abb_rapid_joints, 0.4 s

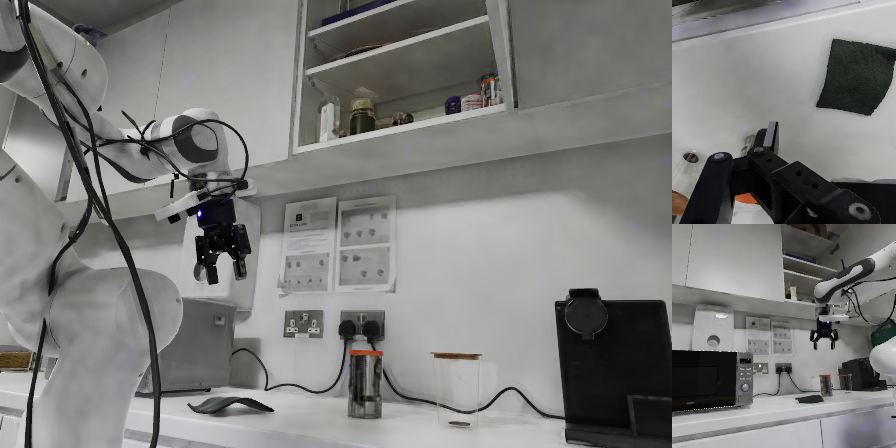R joints 1 -56 13 -146 4 106 20, 316 81 251, 27 -10 -96, 20 98 -4, 88. Camera -355 -561 130, 83 49 27, 50 -86 4
MoveAbsJ [0.9,-56.4,13.2,-146.0,3.8,105.7,20.0], vmax, fine, tool0;
g_MoveTo 87.8;

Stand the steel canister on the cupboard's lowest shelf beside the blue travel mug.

MoveAbsJ [-0.7,-55.8,9.0,-147.9,7.6,108.3,23.3], vmax, fine, tool0;
